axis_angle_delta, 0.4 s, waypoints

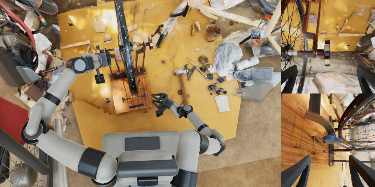R 410 -80 126, 47 83 -30, 42 9 91, 57. L 523 222 445, 52 8 -85, -17 99 -1, 89. Camera 23 24 1359, 32 -2 -95, -2 -100 1

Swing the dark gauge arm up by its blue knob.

right position: 2.7 5.2 -1.5; rotation: 0.13 -0.80 -0.59 0.3; gripper: 5.8
left gripper: 9.0
